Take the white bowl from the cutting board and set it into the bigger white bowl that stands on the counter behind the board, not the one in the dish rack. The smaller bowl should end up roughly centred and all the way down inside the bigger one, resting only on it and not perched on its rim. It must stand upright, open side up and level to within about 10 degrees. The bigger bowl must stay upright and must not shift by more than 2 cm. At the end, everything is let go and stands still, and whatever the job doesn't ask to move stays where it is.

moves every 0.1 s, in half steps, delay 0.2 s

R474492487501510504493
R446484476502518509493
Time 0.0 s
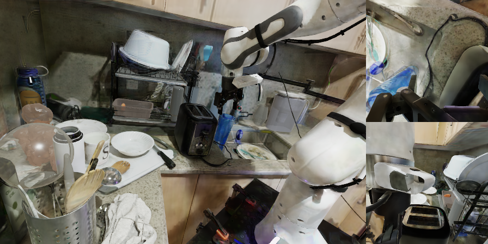C524 R560574447520598505417519447088e596470340

R435480471501522511495
R422474464501526513493
R417468461500530515492
R412466455500534516494
R409466452500534516492
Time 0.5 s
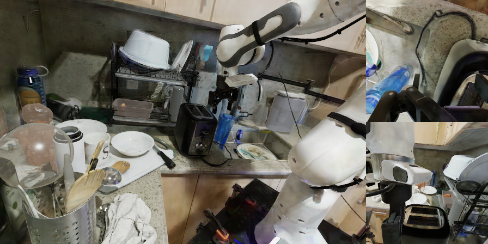C524 R553573444516599505413517454079e595470340

R409470450500536516492
R409472450498536516495
R409478450498536516492
R409482452500536516492
R408486454500536516492
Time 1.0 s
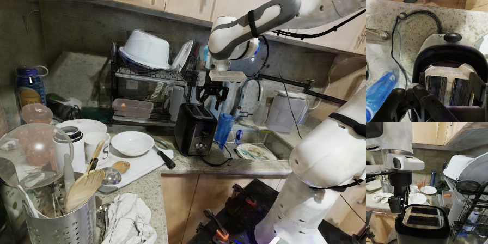C524 R534570436507600503404507474065e595470338

R406494456501536519492
R406502458501536519493
R411510461501536519495
R414526464501536519494
R416540464501536519494
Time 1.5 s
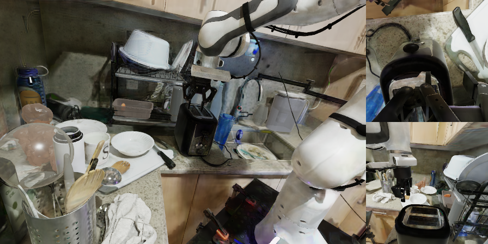C524 R517569428498600503400498495050e593470337

R421546468499536518500
R425556469499536518495
R427562471499536518495
R431566472499536518500
R432570475500534516500
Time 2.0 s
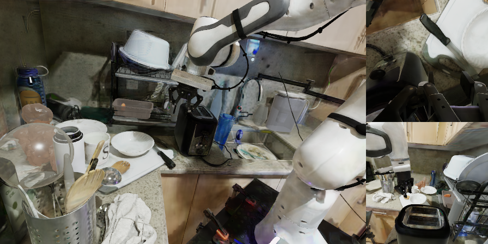C524 R503576422488599506402487515041e590470339

R440566477500532516500
R447560480499528514500
R455550482499526512500
R466536487498520510500
R472528489498516508493
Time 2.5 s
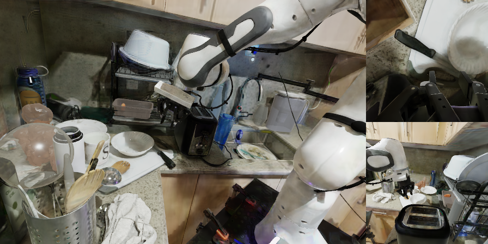C524 R492586418482598510407479531039e585470343

R475522492500514508493
R480520491500512508495
R482520491500512506500
R484518490500510506500
R484518492501510504500
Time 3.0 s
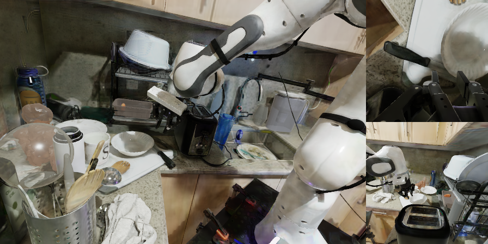C524 R487592417478597512412475540032e580470347

R484518492501510504500
R487516495501508504500
R491510496501506502500
R497506497
R499502498
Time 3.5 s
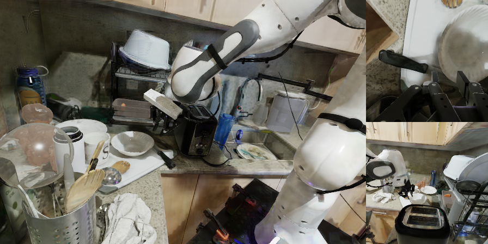C524 R484595416476596512414473544032e579471348

R498502500
hold
hold
hold
hold
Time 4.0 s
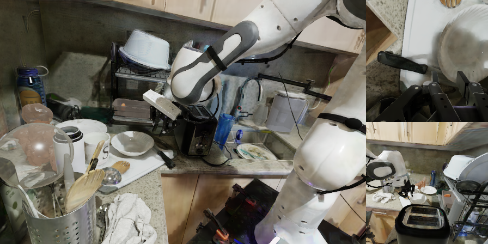C524 R484596416476596513415473545032e578471349

hold
hold
hold
R494522490504500509500
R489546479510500519500
R486572467512500526500
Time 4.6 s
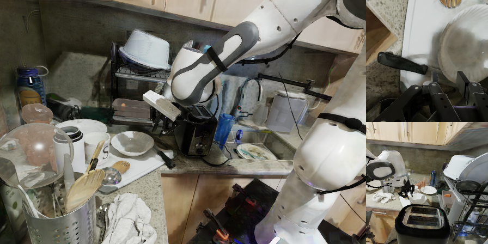C524 R484596415476596513415472546032e578471349

R485590461513500530500
R490570473509502521500
R485564492508504518500
R478554513509506515500
R480544522509506513500
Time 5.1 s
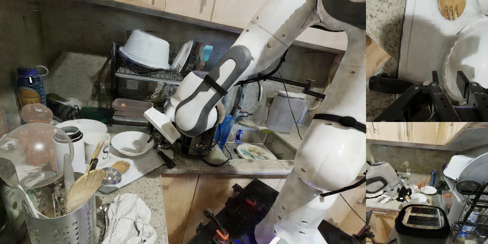C524 R481608410461590521421455543032e571473354

R480544524508506510500
R481540526508506508500
R480534530508506508500
R480530530507506506500
R482524529505504503500
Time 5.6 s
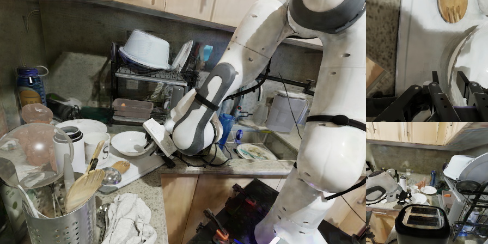C524 R477615410453585526427447543032e562478362

R485522527504504501500
R485518527
R485518525504504501500
R485518525
R490516524
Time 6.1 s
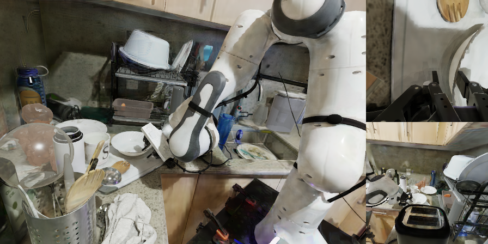C524 R475619412451583528430444544032e557482367

R492512523
R495508521
R497504520
R498502518
R499502518
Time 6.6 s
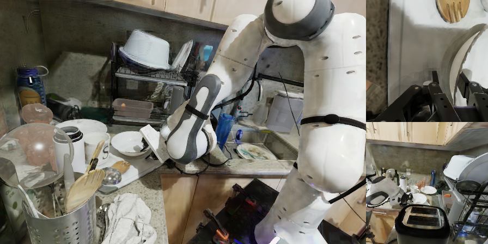C524 R474621412450582529431443544032e554484369

R498502516
R499502510
R499502506
R500502502
hold
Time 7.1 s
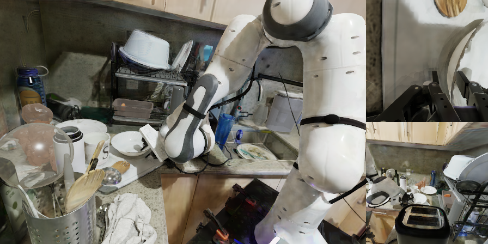C524 R473621415451582530431442544032e554485369

hold
hold
hold
hold
hold
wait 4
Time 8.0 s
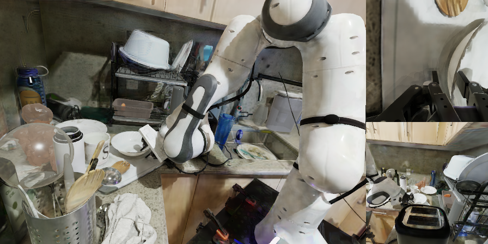C524 R473621415452582530431443544032e553485369

hold
R502498499500500500468
R502498499500500500468
R502498499500500500471
R502498499500500500482
R502500499500500500491
R505504495500500498493
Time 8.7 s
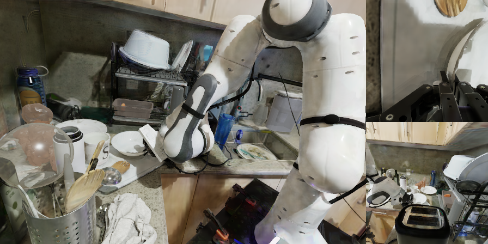C524 R473621415451582530431443544008e553485369

R505504495500500498493
R505504495500500498493
R505504497
R505504497
R505504497
